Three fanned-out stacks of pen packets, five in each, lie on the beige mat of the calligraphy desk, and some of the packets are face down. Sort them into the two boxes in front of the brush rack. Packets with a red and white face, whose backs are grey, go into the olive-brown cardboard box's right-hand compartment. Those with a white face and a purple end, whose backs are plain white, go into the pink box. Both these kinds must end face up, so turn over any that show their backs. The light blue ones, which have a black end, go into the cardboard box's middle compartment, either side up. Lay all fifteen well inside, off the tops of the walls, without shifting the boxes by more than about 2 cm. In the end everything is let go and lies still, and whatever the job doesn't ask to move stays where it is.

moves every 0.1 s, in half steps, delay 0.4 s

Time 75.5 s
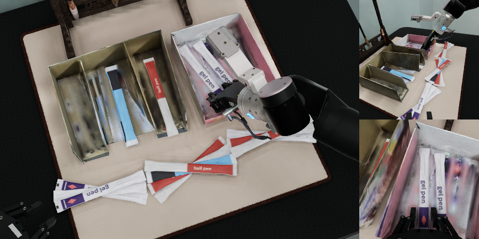C571 R524747355467584543580501560028e615676287 L452714286563547562570499429028e407642176

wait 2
R503478488499492502500
R506454479499484504500
R504432464501474504500
R500420450502466507500
R490430439502464509500
R484444433500466508500
R475462433498468506500
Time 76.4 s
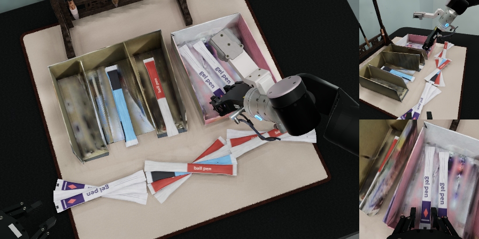C571 R525741349460584538572503569028e620672286 L452714286563547562570499429028e407642176

R471472440500468506500
R479482457501478504500
R474488459499478504500
R461490447498470506500
R469492462501480504500
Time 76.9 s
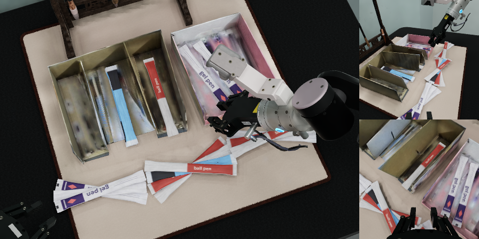C571 R519728333444580522547508588028e628665285 L452714286563547562570499429028e407642176

R464498465501478504500
R450504455498470506500
R465502469499480504500
R463506475499480504500
R449512469498470506500
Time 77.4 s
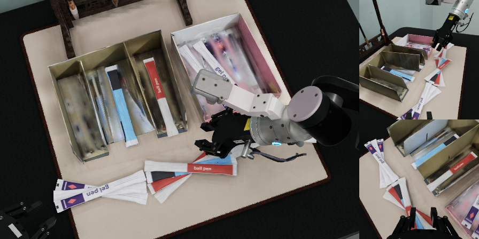C571 R513726323439578512530509595028e628663286 L452714286563547562570499429028e407642176

R461510476499480504500
R461514483499480504500
R446520477498470506500
R459514482499480504500
R461516491501482502500
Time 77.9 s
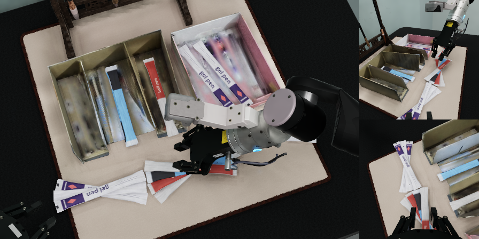C571 R503729314434575496507512599028e620664290 L452714286563547562570499429028e407642176

R455520489501476504500
R456516487499478504500
R466516497499484502500
R469514498499486502500
R474512497499488502500
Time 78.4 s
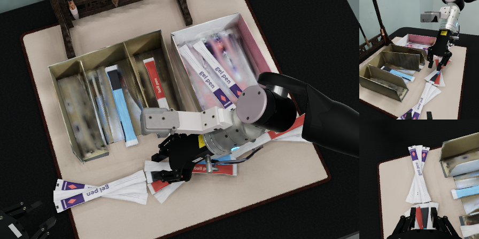C571 R492733310434573481486512598028e610666295 L452714286563547562570499429028e407642176

R477510500501490502500
R482508499501492502500
R484506500500492500500
R484506500500492500500
R483504501499494502500e478510498
